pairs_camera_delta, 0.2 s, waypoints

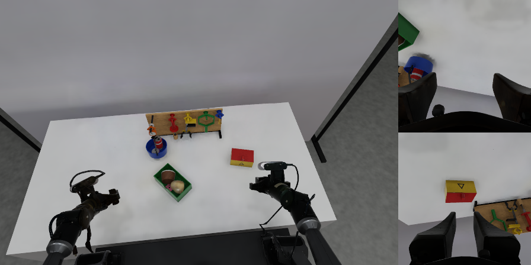R 235 179 874, -17 -6 98, -99 0 -17, 23. L -346 237 862, -1 -2 100, -96 29 -1, 72. Camera 1042, -2 -56 -83

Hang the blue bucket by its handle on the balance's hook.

R: position x=+1 y=+2 z=-2 rotation rx=-0.3 ry=-0.2 rz=+0.5 grip=+1 | L: position x=+0 y=+0 z=+0 rotation rx=+0.0 ry=-0.1 rz=+0.0 grip=-1
